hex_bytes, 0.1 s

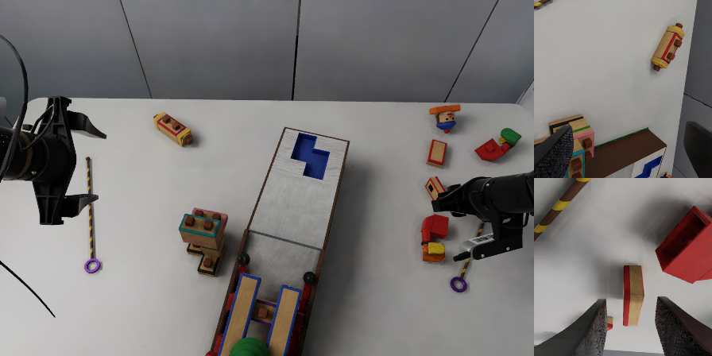R 352 615 392, -12 86 49, -97 0 -23, 35. L -258 455 348, 23 83 51, 3 -53 85, 82. Camera 665, 0 81 58, 100 0 0

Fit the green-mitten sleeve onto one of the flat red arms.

801801847800800800A4D8008008008008008001FD
